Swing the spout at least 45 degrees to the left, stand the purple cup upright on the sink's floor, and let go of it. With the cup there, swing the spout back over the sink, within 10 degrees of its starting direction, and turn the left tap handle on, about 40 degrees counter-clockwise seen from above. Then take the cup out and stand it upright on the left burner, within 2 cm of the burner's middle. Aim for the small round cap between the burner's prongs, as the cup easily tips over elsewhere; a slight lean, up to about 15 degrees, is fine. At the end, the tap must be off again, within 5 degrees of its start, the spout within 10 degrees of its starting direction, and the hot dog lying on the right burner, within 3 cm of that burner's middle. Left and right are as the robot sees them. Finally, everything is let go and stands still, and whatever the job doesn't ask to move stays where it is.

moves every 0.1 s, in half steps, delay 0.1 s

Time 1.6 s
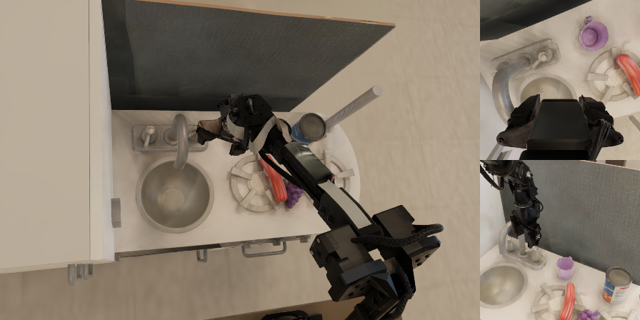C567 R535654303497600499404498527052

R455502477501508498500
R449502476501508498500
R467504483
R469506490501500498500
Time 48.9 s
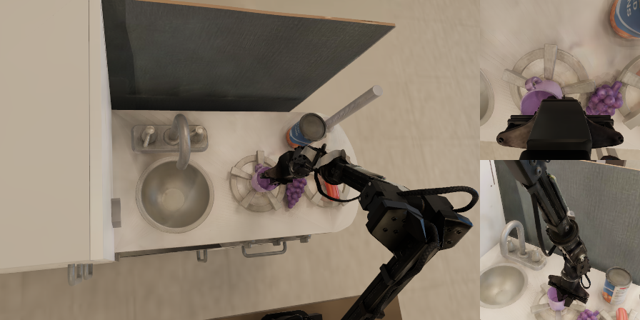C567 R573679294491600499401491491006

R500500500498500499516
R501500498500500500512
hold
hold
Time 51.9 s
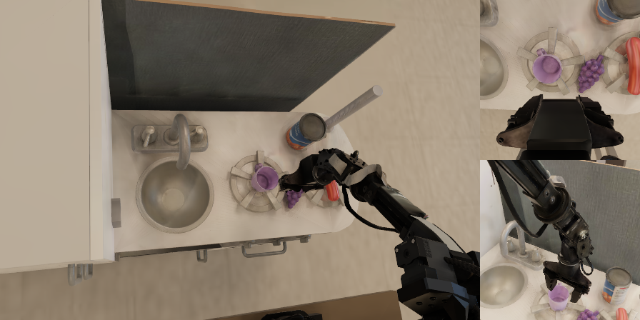C567 R575660287492600499401492490044

done
